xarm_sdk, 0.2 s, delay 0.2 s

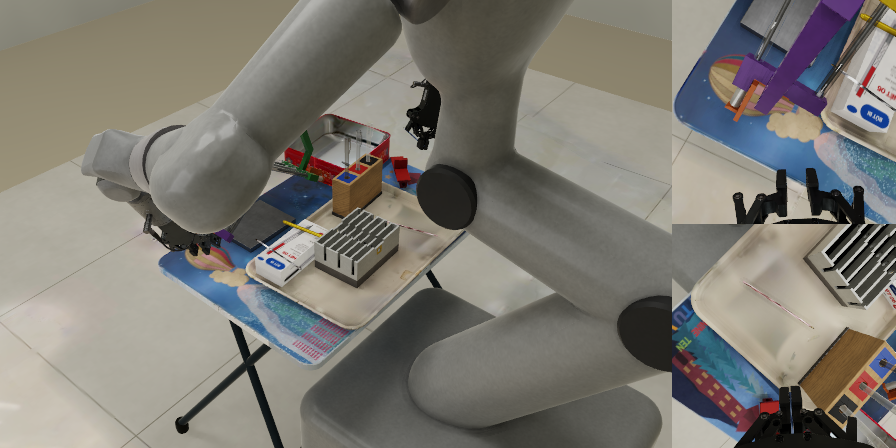R 218 -188 162, -1 32 -95, 60 76 25, 1. L 361 273 103, 7 -46 -88, -82 -53 21, 16. Camera -432 811 860, 53 -60 -61, -75 -66 0
right.set_servo_cartesian([218.5, -188.5, 161.7, 165.1, -11.5, 144.9])
right.set_gripper_position(15)
left.set_servo_cartesian([361.3, 272.5, 103.0, 166.4, -24.5, -51.3])
left.set_gripper_position(196)

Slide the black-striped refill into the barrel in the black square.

right.set_servo_cartesian([269.1, -232.5, 189.3, 169.6, -23.8, 114.5])
right.set_gripper_position(0)
left.set_servo_cartesian([283.3, 204.9, 103.3, 161.8, -13.6, -21.1])
left.set_gripper_position(188)
